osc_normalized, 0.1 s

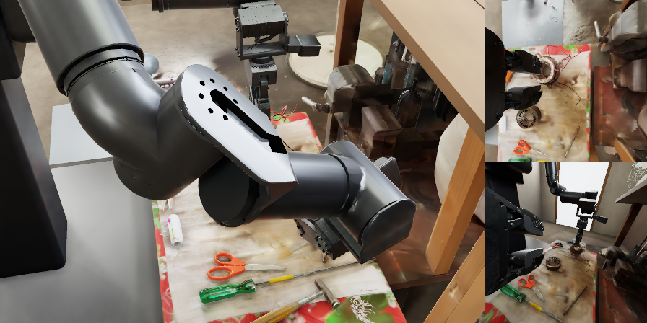R 294 -190 246, -19 88 -43, 30 -37 -88, 34. L 344 128 122, 0 0 -100, 0 -100 0, 28. Camera 102 -855 923, 15 72 -68, 98 -20 0

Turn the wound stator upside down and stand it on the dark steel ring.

[0.000, 0.000, 0.000, 0.000, 0.000, 0.000, 0.19, -0.010, 0.002, -0.016, 0.000, 0.000, 0.000, 0.34]
